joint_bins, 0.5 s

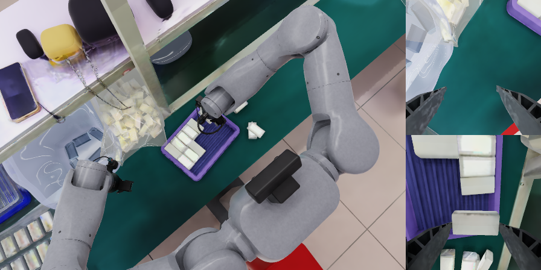R joints 14 -62 -51 -110 60 41 8, 359 -103 81, 19 2 -98, 97 12 19, 68. L joints -33 -29 64 -103 -66 49 -26, 348 333 132, 0 0 -100, -77 -63 0, 81. Camera 120 124 1089, 18 -15 -97, -64 -77 0

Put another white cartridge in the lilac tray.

119 127 138 134 114 132 135 176 128 128 128 128 128 128 128 254
